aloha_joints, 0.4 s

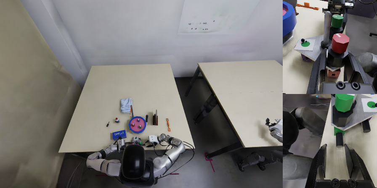R joints -78 -67 119 2 57 -34 42, 191 -74 30, -18 82 -54, 98 19 -4, 29. L joints -25 72 -71 -9 -47 -36 -29, 179 44 53, 17 -97 -20, -98 -18 3, 29. Camera -65 -41 1072, 62 1 -79, 0 -100 -2
[-0.438, 1.261, -1.231, -0.149, -0.827, -0.625, -0.505, 0.36, -1.355, -1.174, 2.077, 0.036, 1.001, -0.591, 0.732, 0.36]

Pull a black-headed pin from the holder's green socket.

[-0.438, 1.261, -1.231, -0.149, -0.827, -0.625, -0.505, 0.00, -1.363, -1.176, 2.066, 0.046, 1.008, -0.588, 0.729, 0.35]
